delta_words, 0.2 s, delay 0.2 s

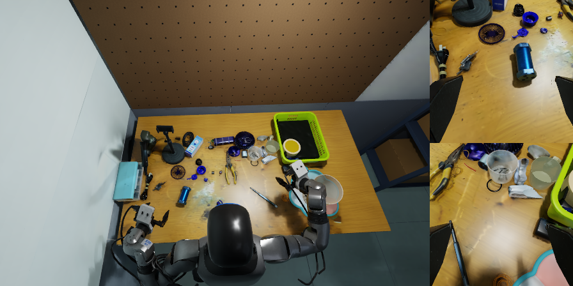R 309 859 312, -40 67 63, 86 3 52, 82. L -223 863 166, 28 57 78, 94 0 -34, 82. Camera 1037, 0 88 47, 100 -1 0

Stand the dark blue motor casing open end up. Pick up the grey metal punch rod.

R left 7 down 11 near 6 tipnear 5 ccw 17 tipright 8 close 5 L right 23 down 11 away 6 tipaway 1 cw 3 close 5
